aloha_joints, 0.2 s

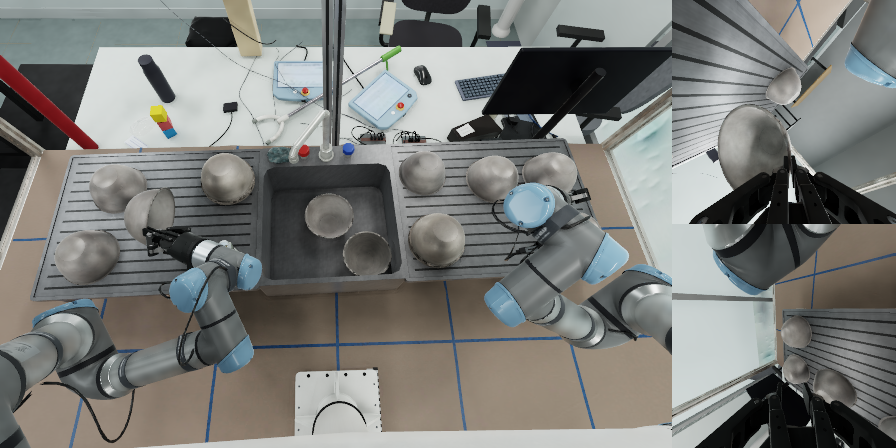R joints 60 -57 137 -155 80 -151, 490 -530 480, 31 -69 -66, 3 70 -72, 35. L joints -34 -122 -127 -9 -53 84, 474 479 386, 41 89 -20, -61 43 67, 7. Camera 164 29 1186, 37 -3 -93, -3 -100 2
[-0.592, -2.126, -2.219, -0.151, -0.929, 1.460, 0.08, 1.051, -1.000, 2.395, -2.714, 1.396, -2.643, 0.40]

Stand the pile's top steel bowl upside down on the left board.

[-0.484, -1.911, -2.160, -0.069, -0.671, 1.779, 0.00, 1.051, -1.000, 2.395, -2.714, 1.396, -2.643, 0.41]
